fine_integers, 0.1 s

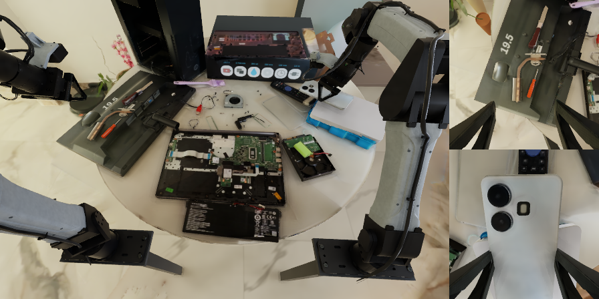R 486 -306 96, 12 12 -99, 78 -63 2, 73. L 323 433 209, 49 -4 -87, -8 -100 0, 71. Camera -77 -2 556, 57 5 -82, 5 -100 -3
48550,-30573,9587,-27756,-13263,-2467,7313,32263,43334,20929,30164,-1191,7935,7075

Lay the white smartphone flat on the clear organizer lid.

47254,-34628,10629,-27011,-14230,-2520,3326,32260,43345,20923,30180,-1177,7919,7048
